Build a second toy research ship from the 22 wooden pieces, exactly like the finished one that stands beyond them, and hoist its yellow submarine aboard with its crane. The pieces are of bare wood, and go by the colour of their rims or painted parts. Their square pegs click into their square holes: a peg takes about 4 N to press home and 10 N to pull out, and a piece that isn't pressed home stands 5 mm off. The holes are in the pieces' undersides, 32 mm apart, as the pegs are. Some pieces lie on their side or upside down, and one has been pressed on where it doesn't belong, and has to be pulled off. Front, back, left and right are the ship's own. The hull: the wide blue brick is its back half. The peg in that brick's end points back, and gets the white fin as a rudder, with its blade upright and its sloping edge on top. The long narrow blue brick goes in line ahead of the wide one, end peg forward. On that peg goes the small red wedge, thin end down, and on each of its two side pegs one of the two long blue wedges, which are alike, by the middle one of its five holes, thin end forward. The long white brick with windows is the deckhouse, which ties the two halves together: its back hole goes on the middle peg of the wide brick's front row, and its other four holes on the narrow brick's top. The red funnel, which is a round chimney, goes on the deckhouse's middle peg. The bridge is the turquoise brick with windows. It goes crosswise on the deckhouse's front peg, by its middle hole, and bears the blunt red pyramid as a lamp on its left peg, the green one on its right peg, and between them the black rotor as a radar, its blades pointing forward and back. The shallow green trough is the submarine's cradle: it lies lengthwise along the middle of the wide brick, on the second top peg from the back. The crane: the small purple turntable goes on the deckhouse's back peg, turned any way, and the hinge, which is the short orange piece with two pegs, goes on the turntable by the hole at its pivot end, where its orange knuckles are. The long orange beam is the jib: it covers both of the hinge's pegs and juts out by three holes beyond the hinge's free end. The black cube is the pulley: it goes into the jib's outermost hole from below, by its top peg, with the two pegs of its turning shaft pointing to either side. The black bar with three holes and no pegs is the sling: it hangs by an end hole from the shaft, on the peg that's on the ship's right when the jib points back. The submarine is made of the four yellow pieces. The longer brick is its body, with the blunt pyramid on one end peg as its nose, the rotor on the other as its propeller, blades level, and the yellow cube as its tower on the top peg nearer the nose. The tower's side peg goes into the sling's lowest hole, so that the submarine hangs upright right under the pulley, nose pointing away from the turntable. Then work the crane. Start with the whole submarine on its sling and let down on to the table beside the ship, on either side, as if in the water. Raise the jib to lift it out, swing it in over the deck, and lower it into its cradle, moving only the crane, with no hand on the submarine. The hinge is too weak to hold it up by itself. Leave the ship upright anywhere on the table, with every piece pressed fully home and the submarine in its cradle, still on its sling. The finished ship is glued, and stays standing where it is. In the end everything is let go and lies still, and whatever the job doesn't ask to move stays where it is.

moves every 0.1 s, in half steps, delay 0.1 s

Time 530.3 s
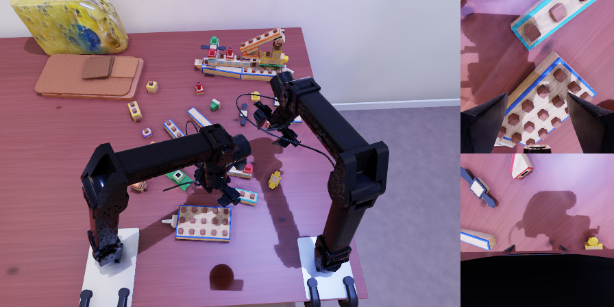C562 R526689367477597511428475565061 L491696316499597476440519578062

R476520560527470475500 L533496508509540479500
R476520560527472475500 L535494508509538477500
R474520560525472475500 L535494508509538477500
R474518560525470475500 L535492510511540477500
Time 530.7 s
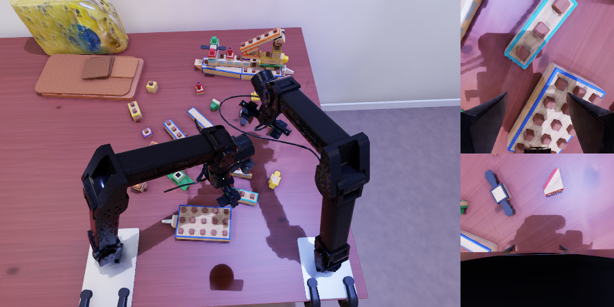C562 R521693377488597523414479546061 L495697319503599483462517591062

R473520558527470475500 L535492508511540477500
R474518560527470475500 L534492506511540477500
R472518561527470475500 L534494506509540479500
R472518561527470475500 L534494506509540479500
